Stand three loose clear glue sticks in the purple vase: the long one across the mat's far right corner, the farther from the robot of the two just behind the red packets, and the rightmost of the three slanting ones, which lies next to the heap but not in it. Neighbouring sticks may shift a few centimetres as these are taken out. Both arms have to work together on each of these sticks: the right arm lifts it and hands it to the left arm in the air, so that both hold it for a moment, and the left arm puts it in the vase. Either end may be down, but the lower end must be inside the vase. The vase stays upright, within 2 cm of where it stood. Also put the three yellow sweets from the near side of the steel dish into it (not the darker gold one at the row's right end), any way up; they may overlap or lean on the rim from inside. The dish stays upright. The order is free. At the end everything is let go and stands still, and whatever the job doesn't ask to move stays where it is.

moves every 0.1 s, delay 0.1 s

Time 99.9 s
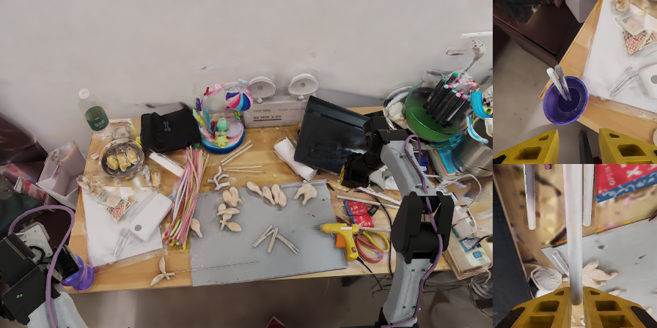C560 R568746374464593503480496402007 L388707309470582549584499554029

R460477496513491491494 L532487508501511500500
R470478496517490488494 L531487507501509501500
R475479497521489487494 L529487506502508501500
R475479500523488486494 L528487505502507501500
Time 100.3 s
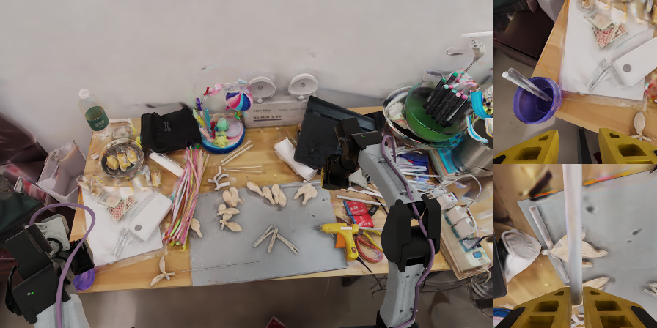C560 R555744371470595505490502401007 L398705312477582553590498543029

R475480501524487486494 L526487504501506501500
R475480503525487486494 L526487505501506501500
R475480503525486486494 L525488505501506501500
R475479504525486485494 L524489505501506501500
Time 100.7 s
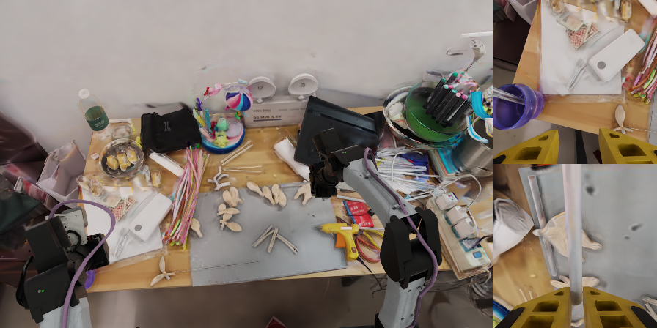C560 R547744366484597518506519402007 L409702316485581557596497529029

R475477505525485485494 L524488505501505502500
R474477505526485485494 L524488506501505502500
R475477504526485486494 L524489507501505502500
R475476503526485486494 L522489507501505501500
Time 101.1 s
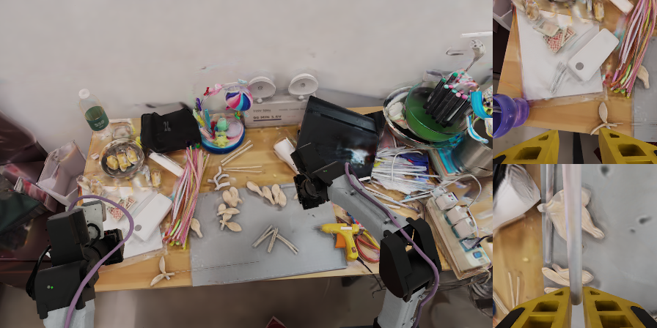C560 R539744363495595532524532409007 L419699319492580559598497518029

R474474504526485486494 L522489507501505501500
R473473505526485486494 L522489507502505501500
R473473505526485486494 L523489507502505502500
R473473504525486486494 L523489507502506502500
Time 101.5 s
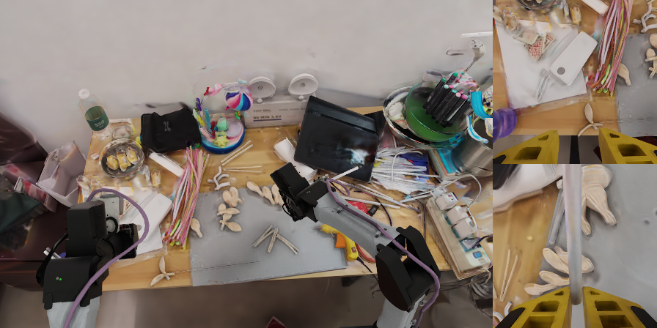C560 R531744360503588548543542420007 L428696322498580560600497507029

R473472503525486486494 L522488508502505502500
R472471503526486487494 L522488509502505501500
R472472501526485487494 L523488508502506501500
R472472501525486487494 L523488508502506501500
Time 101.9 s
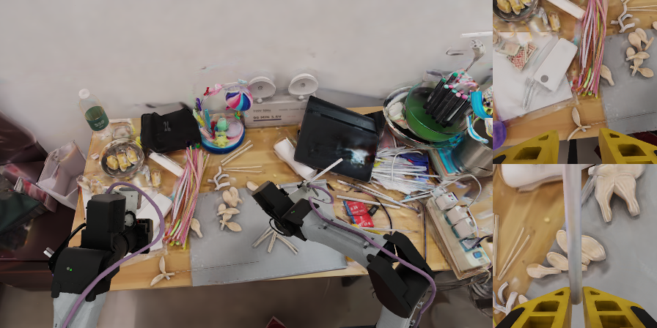C560 R523744357507577563562546436007 L437694325504580560600497497029

R470470501525486487494 L523488508502506501500
R469469502526486487494 L523488509502506501500
R469473500525486487494 L524488509502506502500
R470476499524486486494 L524489509502507502500
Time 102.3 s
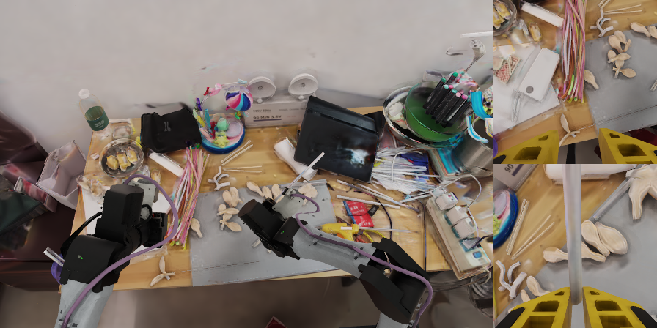C560 R517742355506565576575547453007 L445691328510580560599497487029

R469478499523487486494 L524489508502507501500
R468480498523487486494 L524489508502507501500
R468481496523487486494 L525488508503507501500
R468480495523486486494 L527488509503508501500
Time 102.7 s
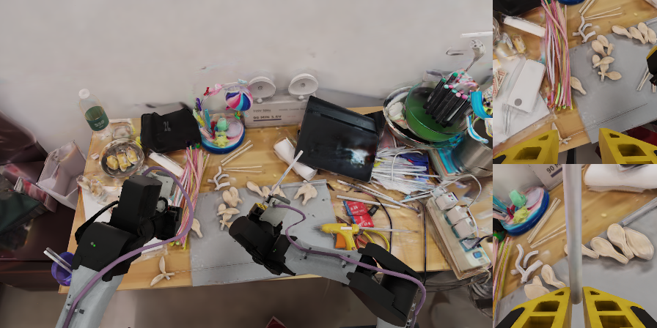C560 R508741352502547588588540476007 L455688331517579559597497476029

R467478495523486486494 L526490509503508501500
R465476495523486487494 L527491509503509501500
R465475494523487488494 L528494509503508501500
R465475493523486488494 L530494509503507501500
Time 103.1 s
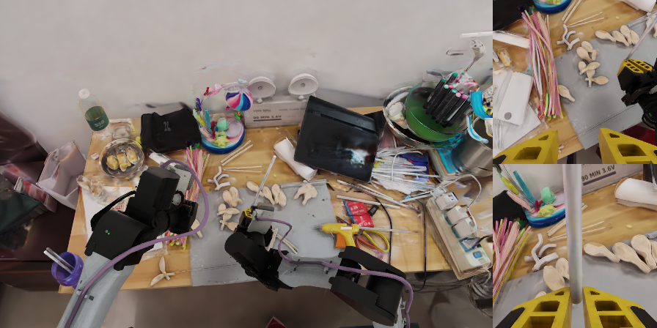C560 R500741350495532595596526497007 L464687334522579557595497468029

R474475495518490493494 L521495507503505501500
R476475495517491495494 L519495508504502500500
R477474494516491496494 L517495508504500500500
R477478492515491496494 L519494509504499500500
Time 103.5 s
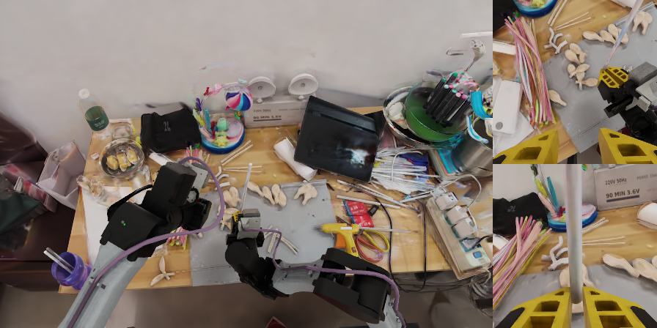C560 R493739348487519597598514510007 L471688335525580554592498461029

R481481492512493497494 L514494509504498499500
R482481493510493498494 L510495508504497499500
R483481494510493499494 L508495507505497499500
R483483493509493499494 L510495507505497499500
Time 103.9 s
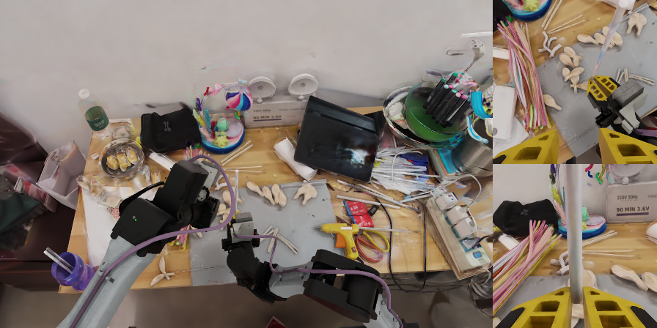C560 R490738347483512598599506516007 L475688336525580554592498460029

R482485492509492499494 L511497508504497500500
R481485492509491499494 L511498508503497500500
R480484492509491500494 L511498508503497500500
R482484493508492501494 L508495507504497499500
